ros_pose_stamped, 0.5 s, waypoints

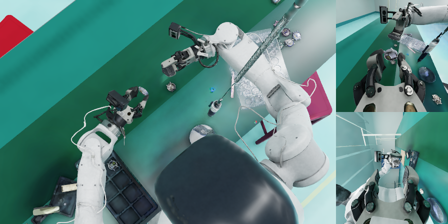R 455 -203 254, 26 96 -2, 2 -3 -100, 65. L 440 -86 233, 19 -98 -12, -98 -20 10, 34. Camera 184 14 1335, 13 -11 -98, -66 -75 0
right_pose: {position: {x: 0.4553, y: -0.2033, z: 0.2544}, orientation: {x: -0.711, y: 0.085, z: -0.103, w: 0.691}}
right_gripper: {position: 0.0650}
left_pose: {position: {x: 0.4404, y: -0.0856, z: 0.2329}, orientation: {x: 0.600, y: -0.448, z: 0.489, w: 0.448}}
left_gripper: {position: 0.0342}

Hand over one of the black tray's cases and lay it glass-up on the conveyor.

right_pose: {position: {x: 0.4546, y: -0.1735, z: 0.2524}, orientation: {x: -0.706, y: 0.089, z: -0.097, w: 0.696}}
right_gripper: {position: 0.0638}
left_pose: {position: {x: 0.4501, y: -0.1445, z: 0.2509}, orientation: {x: 0.518, y: -0.481, z: 0.521, w: 0.478}}
left_gripper: {position: 0.0000}
